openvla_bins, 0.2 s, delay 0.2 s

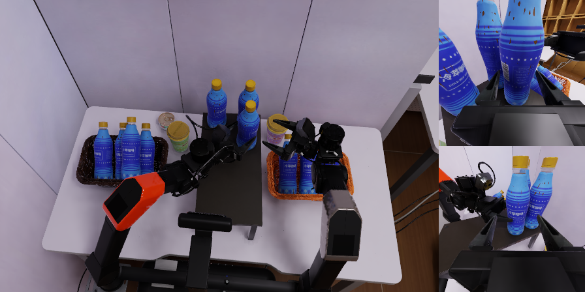R 154 -41 1117, -89 -39 22, 45 -78 44, 81. L 81 -47 1169, 75 -59 29, 66 65 -38, 73. Camera 1262, 0 -51 -86

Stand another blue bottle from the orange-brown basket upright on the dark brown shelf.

132 128 135 123 142 134 224 115 138 123 127 127 129 201
